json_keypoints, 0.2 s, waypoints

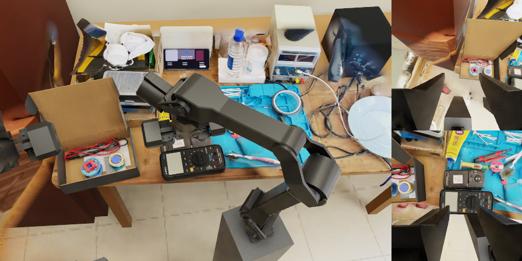R 231 -112 173, 31 -4 -95, -14 -99 0, 42. L 233 224 313, 61 1 -79, 1 -100 0, 55. Camera -179 10 859, 51 -19 -84, -36 -93 0
{"right": {"points": [194.0, -107.4, 286.7, 235.4, -81.5, 172.8, 226.7, -142.9, 172.6]}, "left": {"points": [159.3, 223.0, 407.5, 233.4, 186.3, 312.8, 232.5, 261.1, 312.7]}}

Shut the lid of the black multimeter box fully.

{"right": {"points": [194.0, -107.5, 286.8, 235.5, -81.0, 172.9, 226.6, -143.4, 172.6]}, "left": {"points": [173.0, 220.1, 411.6, 246.6, 182.2, 316.9, 246.1, 258.0, 316.4]}}
